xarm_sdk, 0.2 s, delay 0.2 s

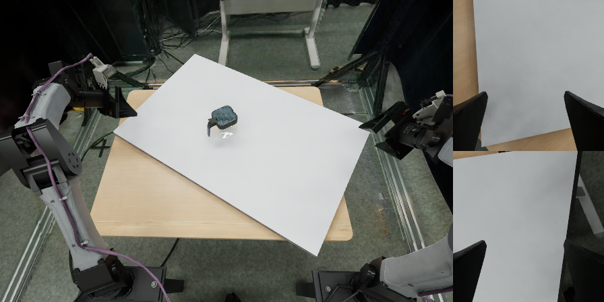R 408 -406 116, 74 16 -65, -37 -71 -59, 87. L 533 394 103, 51 -60 -61, -54 -78 31, 87. Camera 1 -2 724, 50 6 -86, 2 -100 -5
right.set_servo_cartesian([408.2, -405.9, 115.5, -137.7, -28.0, -50.7])
right.set_gripper_position(850)
left.set_servo_cartesian([532.6, 394.2, 102.6, 152.8, -46.8, -14.4])
left.set_gripper_position(846)

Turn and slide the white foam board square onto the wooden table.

right.set_servo_cartesian([412.9, -406.6, 100.0, -135.1, -25.1, -54.2])
left.set_servo_cartesian([538.0, 417.0, 86.8, 147.3, -45.9, -7.8])
left.set_gripper_position(850)
